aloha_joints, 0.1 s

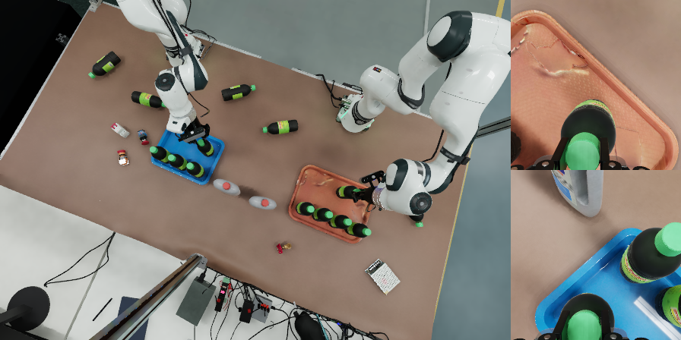R joints 13 3 25 -138 3 161 -10, 455 -158 187, 26 25 -93, 72 -69 2, 31. L joints -18 -11 29 -142 -1 125 148, 410 592 187, -13 -12 -98, -68 74 0, 31. Camera 647 178 1193, -16 -5 -99, -36 93 1
[-0.309, -0.190, 0.501, -2.486, -0.015, 2.190, 2.591, 0.34, 0.230, 0.046, 0.430, -2.402, 0.044, 2.809, -0.178, 0.34]

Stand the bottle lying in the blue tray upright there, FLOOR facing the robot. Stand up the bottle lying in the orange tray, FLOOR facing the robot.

[-0.310, -0.178, 0.502, -2.495, -0.015, 2.212, 2.594, 0.07, 0.229, 0.051, 0.429, -2.402, 0.043, 2.809, -0.179, 0.07]
